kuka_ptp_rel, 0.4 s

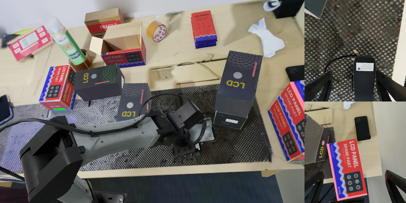R joints -14 78 98 -83 -6 -12, 279 -363 307, 45 -1 -89, -2 -100 1, 98. L joints -53 103 60 -27 6 23, 217 -6 33, 13 -33 -94, -97 -24 -5, 71. Camera 11 -10 705, 47 20 -86, 9 -98 -18

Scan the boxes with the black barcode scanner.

L: PTP_REL {A1 -0.17, A2 -0.04, A3 0.07, A4 -0.18, A5 -0.21, A6 -0.42}
L: GRIP(69.5)
